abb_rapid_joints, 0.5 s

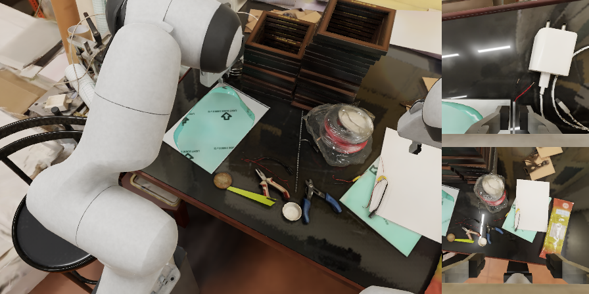R joints 0 -39 -1 -158 1 120 45, 333 -258 318, 1 2 -100, -1 -100 -2, 78. L joints -6 47 10 -100 -18 143 -13, 650 294 24, -2 -6 -100, 96 -29 0, 12. Camera -98 22 833, 50 19 -85, 35 -94 0
T_ROB_R: MoveAbsJ [0.2,-38.5,-0.5,-158.1,1.0,120.3,45.1], vmax, fine, tool0;
T_ROB_R: g_MoveTo 77.6;
T_ROB_L: MoveAbsJ [-6.2,46.6,10.2,-99.7,-18.2,143.2,-12.6], vmax, fine, tool0;
T_ROB_L: g_MoveTo 11.8;

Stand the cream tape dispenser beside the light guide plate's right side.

T_ROB_L: MoveAbsJ [-5.8,31.7,12.3,-115.1,-17.4,143.1,-9.3], vmax, fine, tool0;
T_ROB_L: g_MoveTo 52.5;
